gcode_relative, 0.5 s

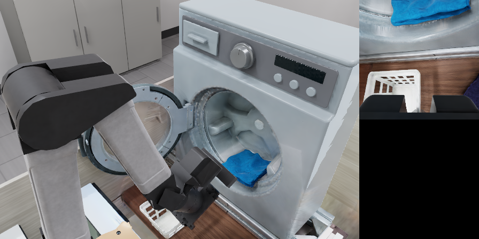R 287 4 61, 60 18 -78, 0 -98 -22, 5. Camera -41 -324 688, 54 59 -60, 74 -67 0

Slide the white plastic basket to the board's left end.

G91 G1 X9.1 Y53.6 Z-0.3 A-0.5 B0.1 C0.4 S0.0
